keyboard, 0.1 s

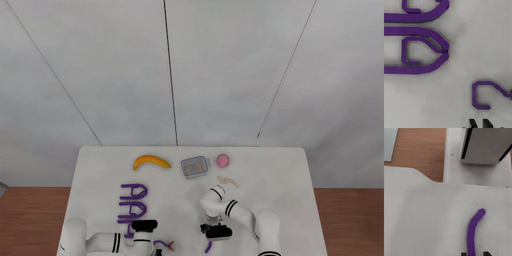R 93 1300 219, 2 98 -21, -99 0 -11, 27. L -154 1306 130, 0 100 0, 100 0 2, 15. Camera 1351, 1 87 50, 100 -1 0

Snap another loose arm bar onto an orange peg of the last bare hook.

R> d1 f4 s4 x1 L> f4 w11
